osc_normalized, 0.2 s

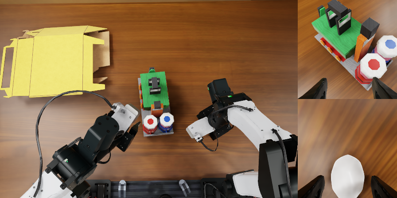R 208 -189 18, -7 11 -99, 87 50 0, 52. L 205 76 177, 60 -48 -64, -63 -78 -2, 51. Camera 28 21 917, 31 0 -95, -1 -100 0

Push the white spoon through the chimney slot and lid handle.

[0.037, 0.006, 0.129, 0.005, -0.039, -0.022, -0.08, 0.000, 0.000, 0.000, 0.000, 0.000, 0.000, -0.06]
